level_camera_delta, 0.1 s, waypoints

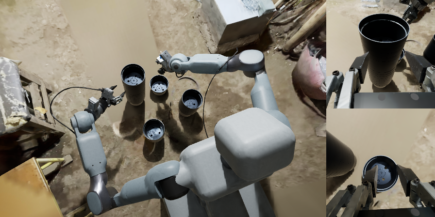R -14 1217 626, -34 89 32, 69 0 73, 34. L -232 1058 425, 45 50 74, 85 1 -52, 61. Camera 1502, 0 96 28, 100 0 0

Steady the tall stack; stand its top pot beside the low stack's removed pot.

R491465497501501500501 L500500500500500500499
